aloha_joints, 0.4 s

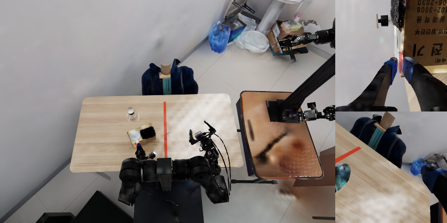R joints -33 31 14 116 0 14 7, 296 -201 267, 95 29 -12, 32 -81 49, 94. L joints 26 -13 21 78 85 39 33, 238 175 109, 97 21 -8, -7 -3 -100, 8. Camera -169 -5 1366, 46 -1 -89, -2 -100 0
[0.461, -0.225, 0.359, 1.355, 1.488, 0.685, 0.585, 0.08, -0.569, 0.533, 0.249, 2.016, 0.001, 0.251, 0.119, 1.00]

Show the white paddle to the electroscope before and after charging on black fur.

[0.474, -0.295, 0.428, 1.437, 1.477, 0.645, 0.672, 0.00, -0.569, 0.533, 0.249, 2.016, 0.001, 0.251, 0.119, 1.00]
